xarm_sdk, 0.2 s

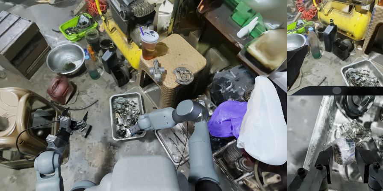R 417 57 84, 8 28 -96, 87 45 21, 30. L 421 331 521, 93 -25 -27, -26 -97 0, 101. Camera 35 6 1474, 43 -2 -90, -3 -100 1
right.set_servo_cartesian([417.3, 57.4, 83.7, 167.9, -11.7, 119.8])
right.set_gripper_position(255)
left.set_servo_cartesian([420.6, 331.2, 521.4, -179.5, -74.5, -15.5])
left.set_gripper_position(850)

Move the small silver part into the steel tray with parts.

right.set_servo_cartesian([420.7, 64.0, 71.5, 167.8, -11.8, 119.9])
right.set_gripper_position(0)
